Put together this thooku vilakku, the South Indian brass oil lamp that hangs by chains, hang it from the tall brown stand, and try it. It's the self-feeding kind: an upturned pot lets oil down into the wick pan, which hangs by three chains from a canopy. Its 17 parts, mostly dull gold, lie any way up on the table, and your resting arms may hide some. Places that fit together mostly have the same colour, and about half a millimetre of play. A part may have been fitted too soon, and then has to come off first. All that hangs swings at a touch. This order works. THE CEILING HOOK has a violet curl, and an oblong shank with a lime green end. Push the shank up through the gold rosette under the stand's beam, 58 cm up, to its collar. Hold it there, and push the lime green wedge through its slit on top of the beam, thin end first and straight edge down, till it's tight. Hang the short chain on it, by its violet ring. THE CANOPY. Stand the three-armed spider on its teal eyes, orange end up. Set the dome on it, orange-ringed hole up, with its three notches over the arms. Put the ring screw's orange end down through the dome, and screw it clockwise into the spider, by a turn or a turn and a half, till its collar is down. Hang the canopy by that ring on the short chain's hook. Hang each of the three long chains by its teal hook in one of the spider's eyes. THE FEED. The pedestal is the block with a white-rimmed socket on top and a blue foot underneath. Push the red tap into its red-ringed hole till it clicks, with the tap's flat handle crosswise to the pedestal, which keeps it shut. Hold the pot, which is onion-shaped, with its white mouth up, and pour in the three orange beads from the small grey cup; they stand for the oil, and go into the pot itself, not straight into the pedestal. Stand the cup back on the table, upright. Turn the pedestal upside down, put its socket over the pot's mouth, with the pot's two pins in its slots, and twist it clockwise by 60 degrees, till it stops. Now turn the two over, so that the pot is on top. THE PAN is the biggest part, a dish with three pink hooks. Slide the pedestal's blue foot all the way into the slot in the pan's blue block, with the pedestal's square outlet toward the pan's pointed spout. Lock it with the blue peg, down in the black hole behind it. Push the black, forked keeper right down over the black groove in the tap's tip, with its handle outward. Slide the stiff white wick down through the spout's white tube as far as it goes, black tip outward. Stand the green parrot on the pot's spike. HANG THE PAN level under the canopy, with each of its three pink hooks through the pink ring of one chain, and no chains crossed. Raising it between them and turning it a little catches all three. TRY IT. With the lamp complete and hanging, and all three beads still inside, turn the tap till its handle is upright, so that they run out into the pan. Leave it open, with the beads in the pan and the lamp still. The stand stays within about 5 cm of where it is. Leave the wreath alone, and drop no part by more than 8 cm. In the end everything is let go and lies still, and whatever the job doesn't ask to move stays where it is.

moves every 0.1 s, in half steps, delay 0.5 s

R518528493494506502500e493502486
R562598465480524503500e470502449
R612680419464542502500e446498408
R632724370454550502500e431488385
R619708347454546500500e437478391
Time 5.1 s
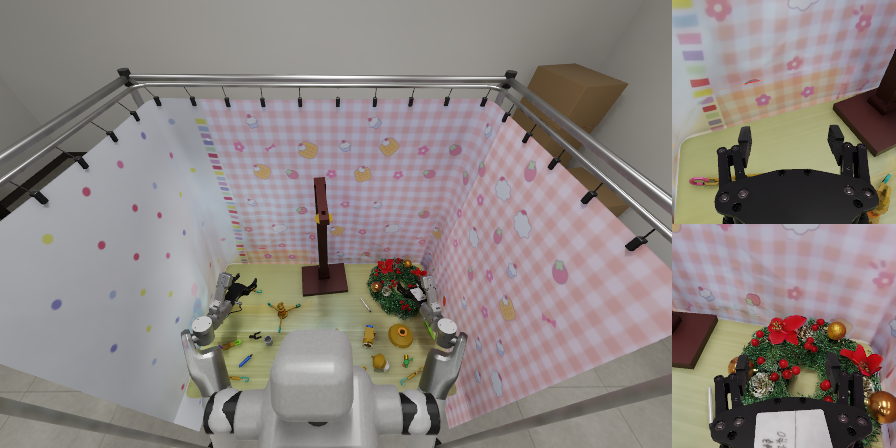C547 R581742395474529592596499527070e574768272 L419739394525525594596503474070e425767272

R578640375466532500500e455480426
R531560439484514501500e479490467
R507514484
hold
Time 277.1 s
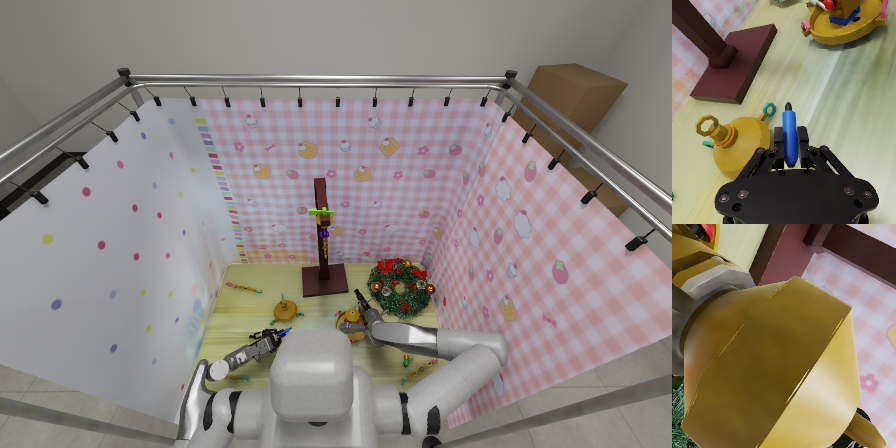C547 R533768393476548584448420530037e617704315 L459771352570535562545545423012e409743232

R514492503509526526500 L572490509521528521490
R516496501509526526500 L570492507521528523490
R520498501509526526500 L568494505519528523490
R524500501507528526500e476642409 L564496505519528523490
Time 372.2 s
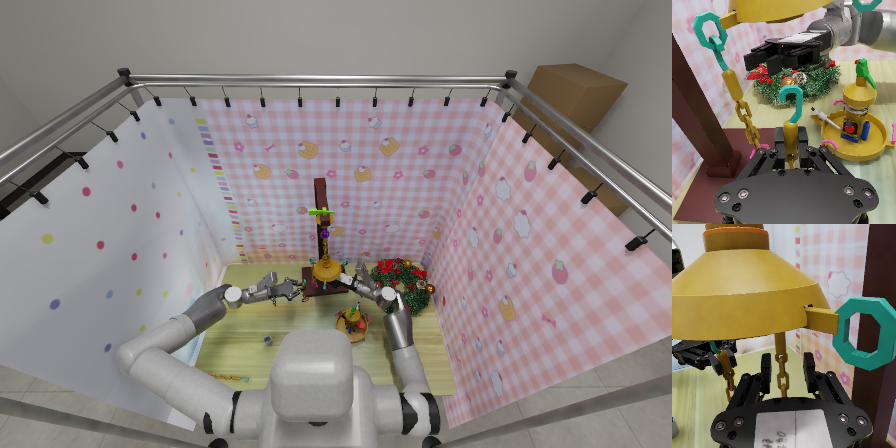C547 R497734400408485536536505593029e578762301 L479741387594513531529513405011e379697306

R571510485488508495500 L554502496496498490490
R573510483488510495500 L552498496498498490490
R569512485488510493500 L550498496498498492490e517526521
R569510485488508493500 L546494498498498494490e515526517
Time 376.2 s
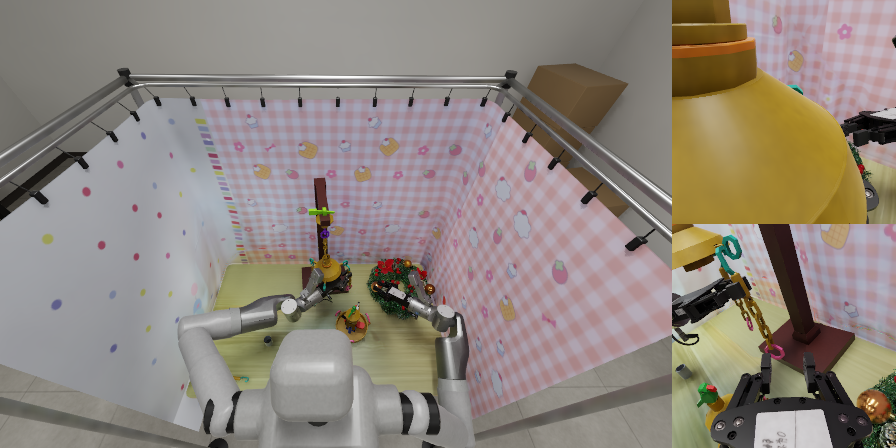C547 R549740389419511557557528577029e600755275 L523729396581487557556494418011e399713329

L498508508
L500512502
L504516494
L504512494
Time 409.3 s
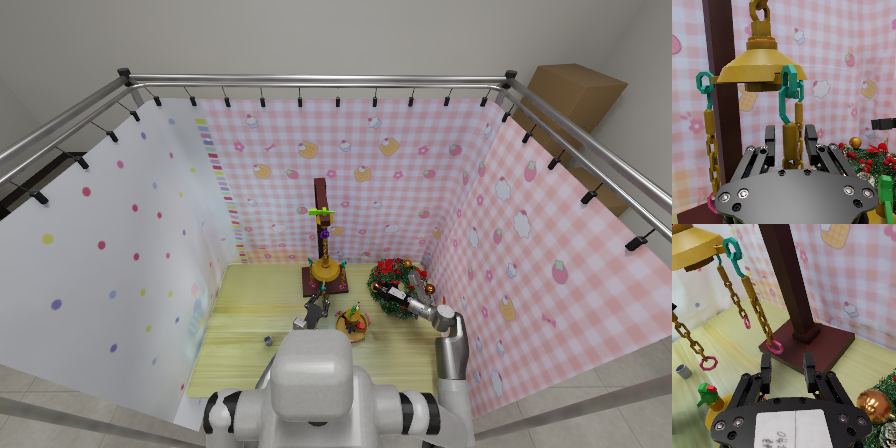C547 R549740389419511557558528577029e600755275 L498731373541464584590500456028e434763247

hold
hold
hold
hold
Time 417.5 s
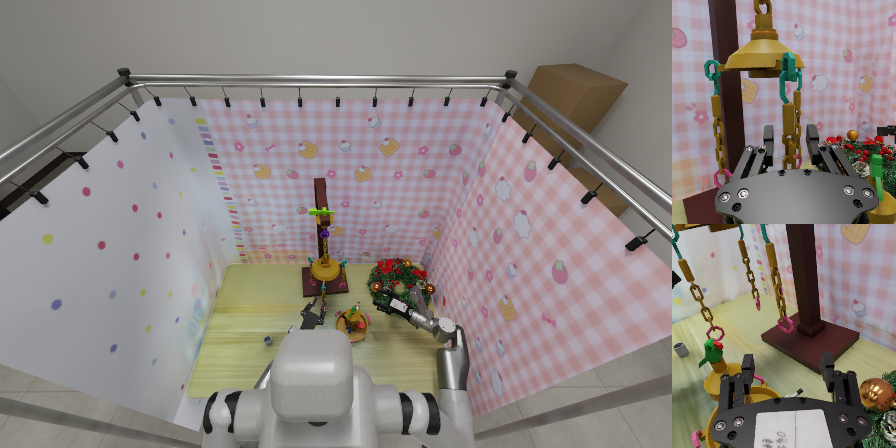C547 R550749380415505553553515583061e599755266 L494735367541465584590499456030e430759241

R452534464499484480500 L463568516480494499500
R467522475499490486500 L475546511486496499500e508498492
R477538485498490490500e520484511 L474544507486496497500e511496488
R478560489497484488500e523488525 L466556504482494495500
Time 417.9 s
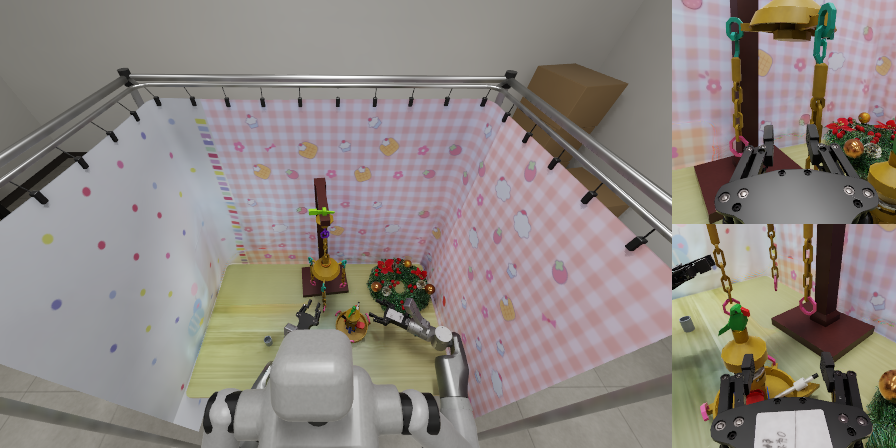C547 R545756372413509548549505587061e600753261 L488744371537474589591494460030e429758240

R480570489495482486500 L462564504480494495500
R484546495498488492500 L474546503486496497500
R492520500 L478538499490496498500
R498504500e512488505 L478536495490496498500
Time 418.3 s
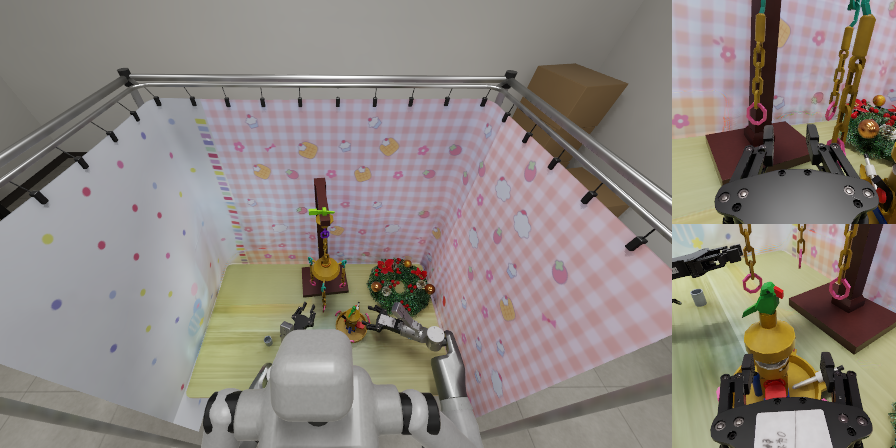C547 R538762367411519541542501591061e603750261 L482755373534484593592488464030e429758239

Re516486503 L480536495490496498500
L484528497492498498500
L486524497492498498500
L488518497494498498500
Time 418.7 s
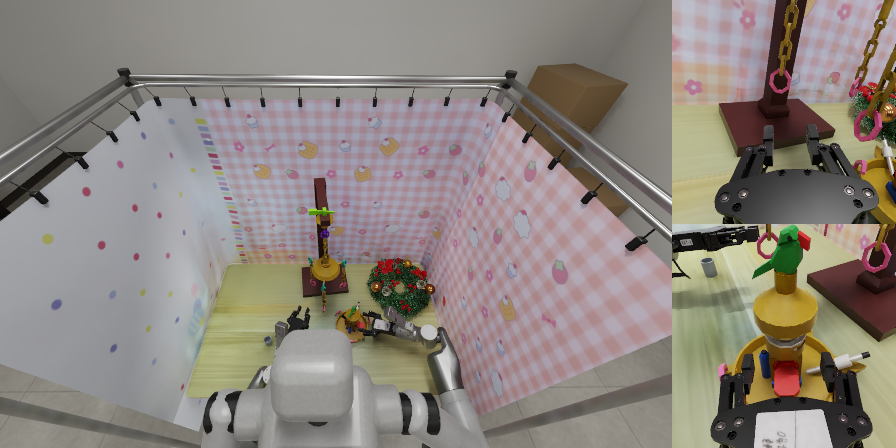C547 R534773365409526532533500594061e605749265 L476765374530493595593481469030e430757237

L492516498
L492514498496500500500
Re512488503 L492514498
Re512488503 L492512498496498500500
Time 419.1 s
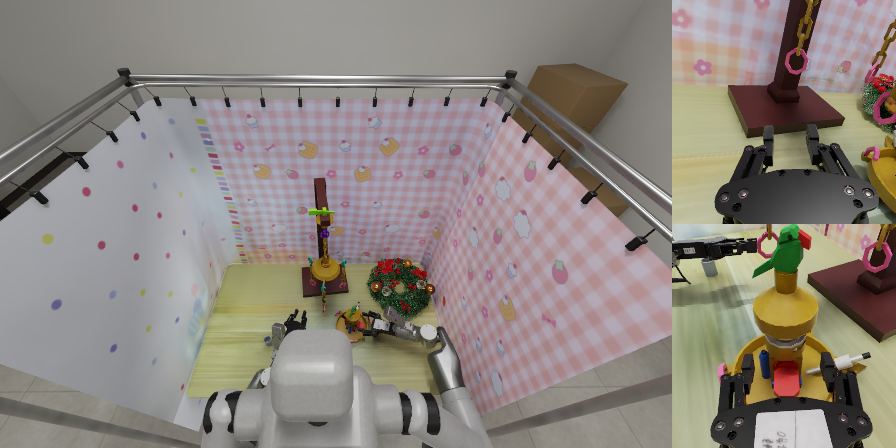C547 R534773365409526532533500594061e607748266 L473771374528498596593477472030e429756236

L494512498
L496508498
L498504498
hold
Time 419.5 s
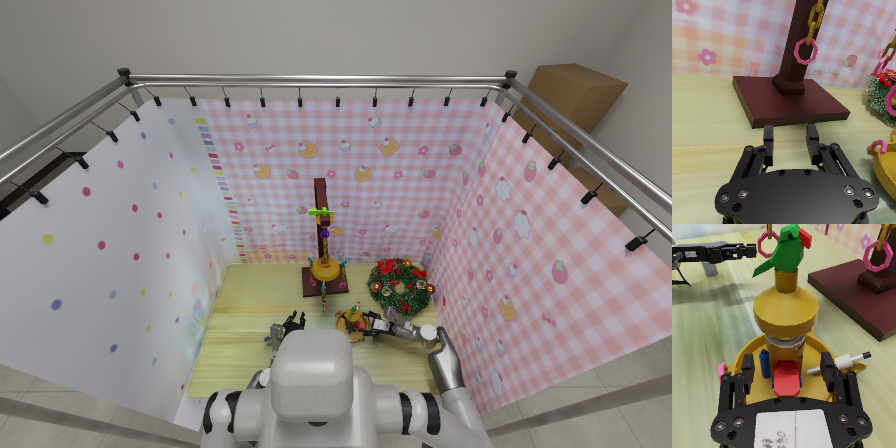C547 R534773365409526532533500594061e607748266 L471773373527500596593476474030e429756236

hold
hold
hold
hold
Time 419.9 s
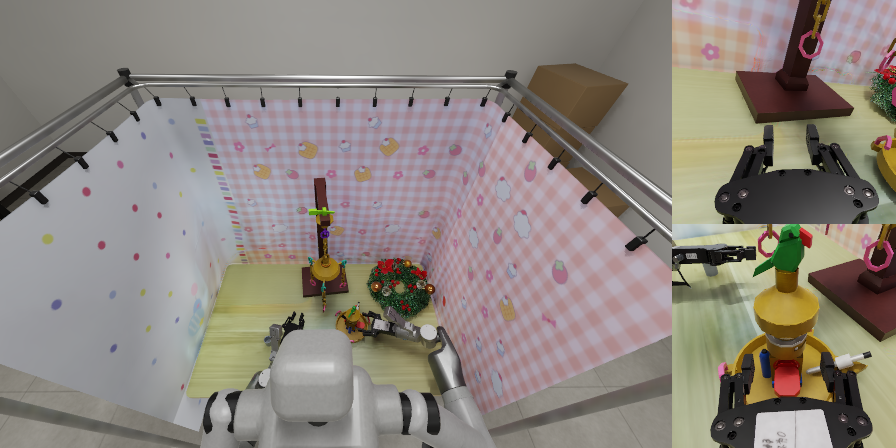C547 R534773365409527532533500594061e608747266 L470775373527502596594475475030e429756235

R484504505500500500494
R469508513500502500494
R461506514500502500495
R459504512
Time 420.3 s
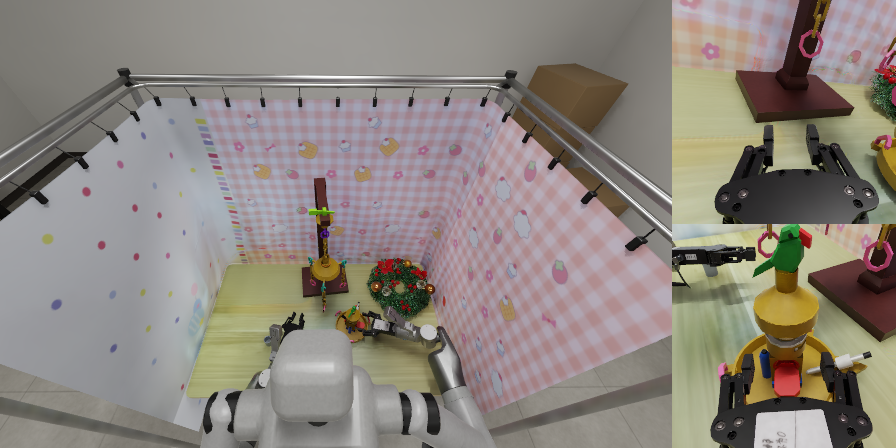C547 R534773365409526532533500594061e608747266 L470775373526502596594475475030e429756235

R463502512
R468502511
R478500509
R488498503
R496496504
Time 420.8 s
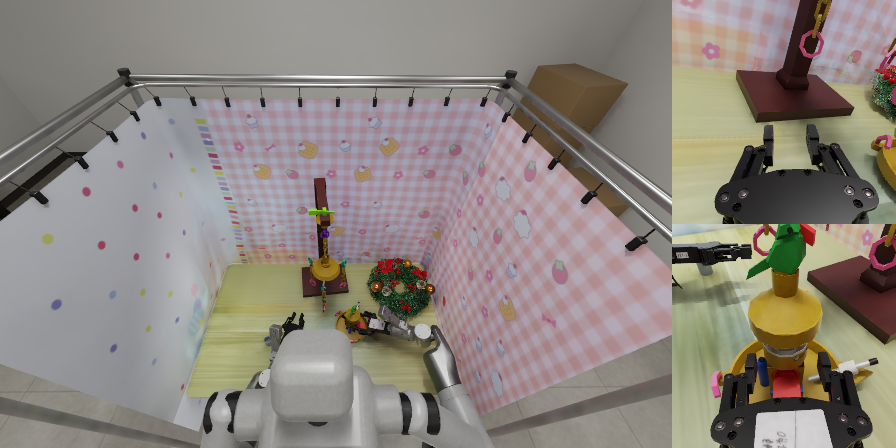C547 R529775367410528533534500594055e607748268 L470775373526502596594475475030e429756235

R498496502500500502475
R498498502500500502475
R496498502500500502483
R496496502500500502489
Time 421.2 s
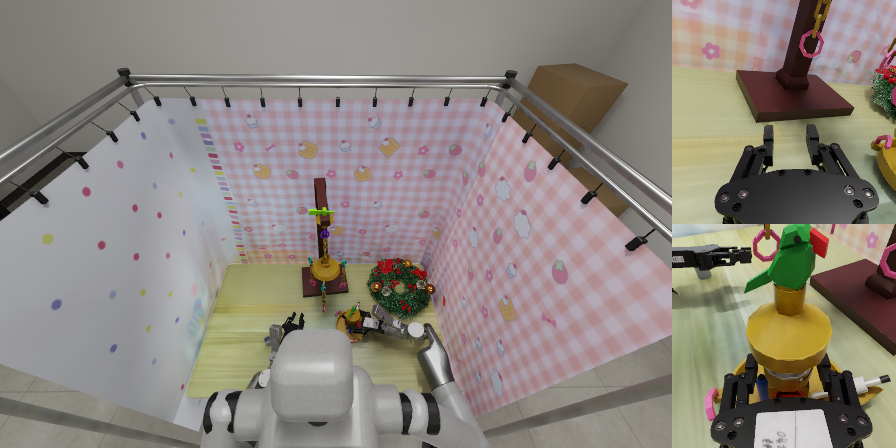C547 R524776369410528533534500594055e605751270 L470775373526502596594475475030e429756235

R498498502500500502489
R498498500500500500489
R498476500
R498454500
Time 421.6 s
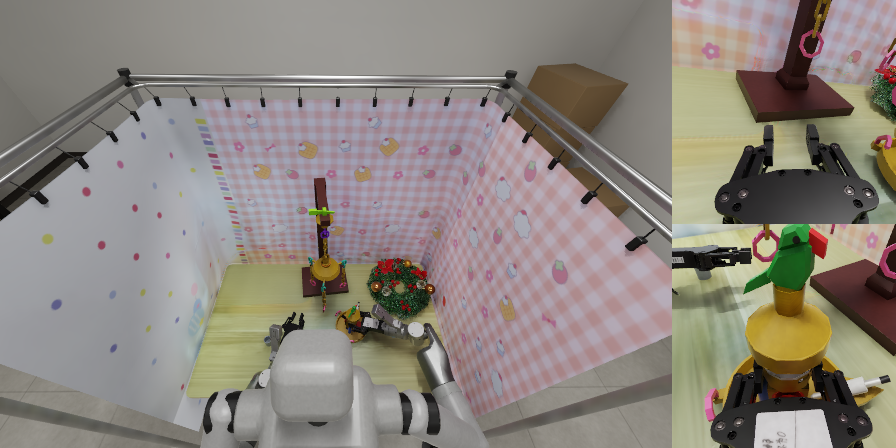C547 R524776369409527533534500594042e605751270 L470775373526502596594475475030e429756235

R502462502
R504484502
R504496500
R504496502
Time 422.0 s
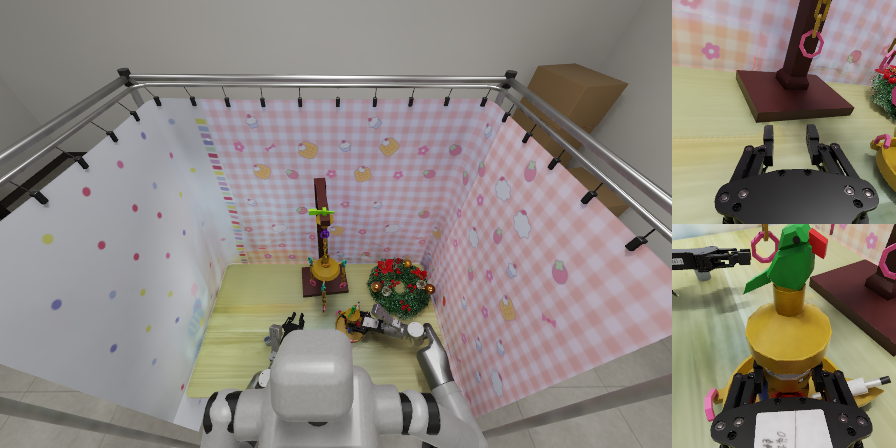C547 R524776369409527533534501594042e604751270 L470775373526502596594475475030e429756235

R504496502
R504496502
R502496502
R502498500
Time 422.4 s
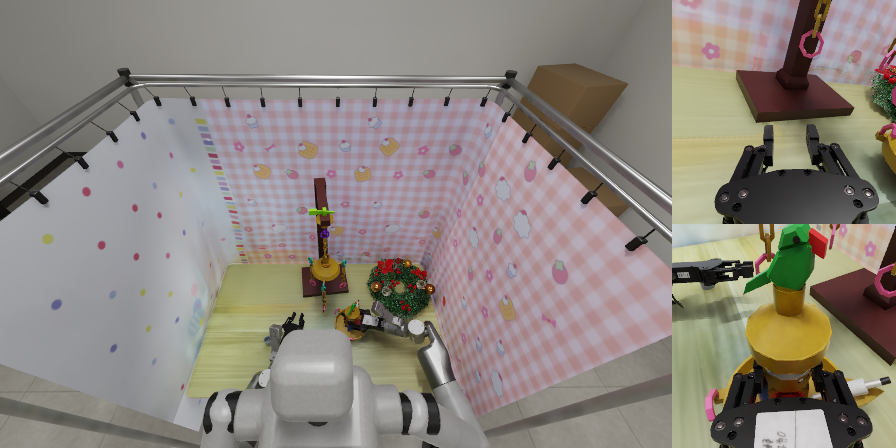C547 R524771369409527532534501594042e605750271 L470775373526502596594475475030e429756235

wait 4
R479494521500510500490
R458488544500522500490
R446482544502522504490
R446480542502520504490
R446482548502522502490
R446478544502520502490
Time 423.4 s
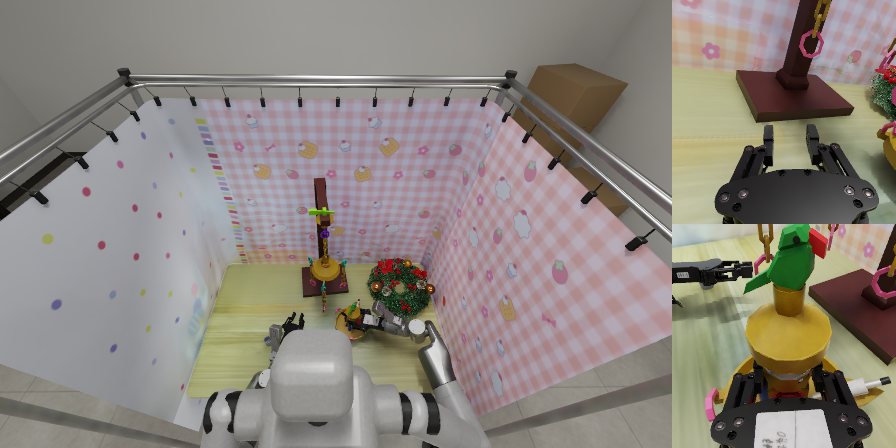C547 R524770370410528534536500593042e605751271 L470775373526502596594475475030e429756235

R446480538502512504490
R446482536502506502490
R451486532
R455486528
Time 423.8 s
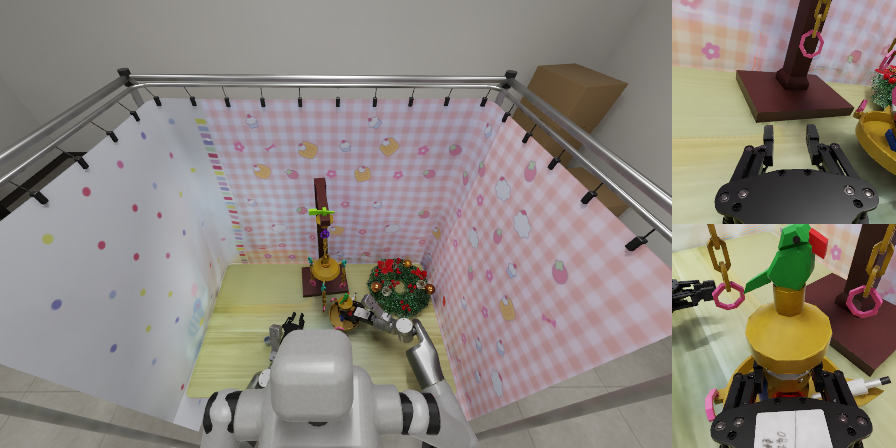C547 R517769378417528547549500587042e600755272 L470775373526502596594475475030e429756235

R461486524
R463486524
R469476519
R475470515
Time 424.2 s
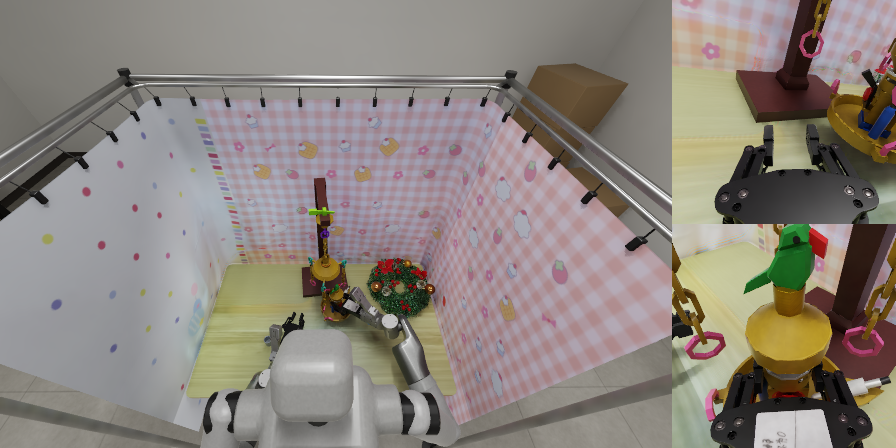C547 R506766388422528556559500581042e591761279 L470775373526502596594475475030e429756235

R484464507
R488462503
R492462502
R496462502
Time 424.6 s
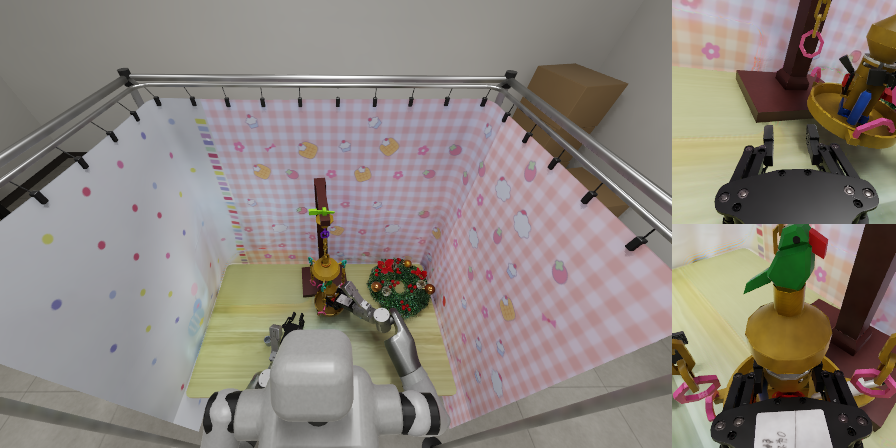C547 R500764392422528556559500581042e586763285 L470775373526502596594475475030e429756235

R496474502
R496486502
R496494502
R496494502
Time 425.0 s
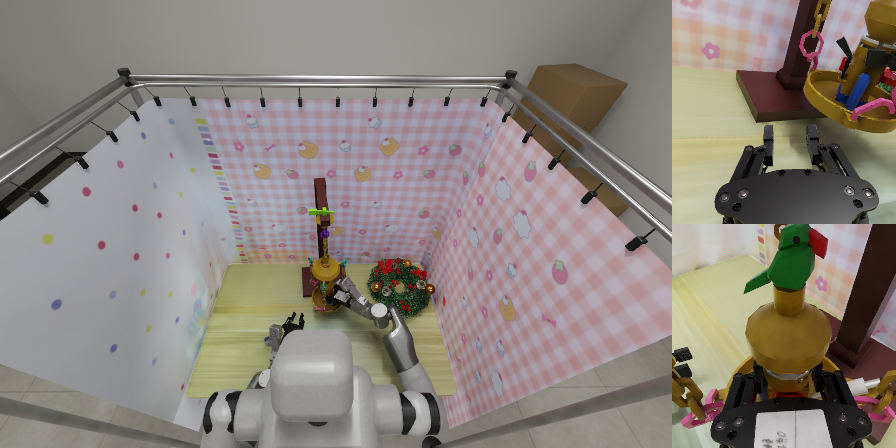C547 R498759394422528556558500581042e585763289 L470775373526502596594475475030e429756235

R496494502
R496494502
R498496500
hold
